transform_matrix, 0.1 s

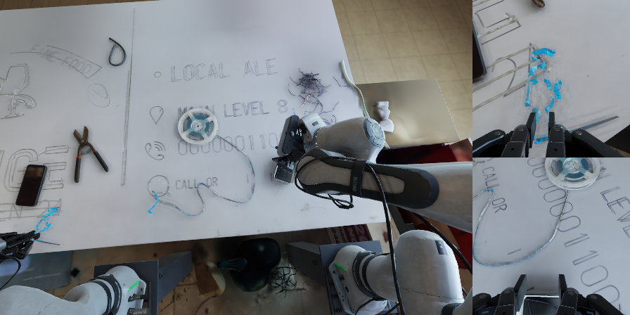R 402 -172 163, 18 43 -89, 92 -39 0, 42. L 202 733 45, 41 -24 -88, -51 -86 0, 19. Camera 169 -7 930, 29 -2 -96, -8 -100 0
right matrix: 0.343 0.921 0.182 0.402 0.816 -0.389 0.427 -0.172 0.465 0.002 -0.885 0.163; gripper: 0.042
left matrix: 0.753 -0.513 0.412 0.202 -0.451 -0.859 -0.244 0.733 0.479 -0.002 -0.878 0.045; gripper: 0.019

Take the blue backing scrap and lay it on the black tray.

right matrix: 0.343 0.921 0.182 0.403 0.817 -0.388 0.427 -0.172 0.464 0.002 -0.886 0.164
left matrix: 0.754 -0.514 0.410 0.201 -0.451 -0.858 -0.246 0.731 0.478 0.000 -0.879 0.079; gripper: 0.000
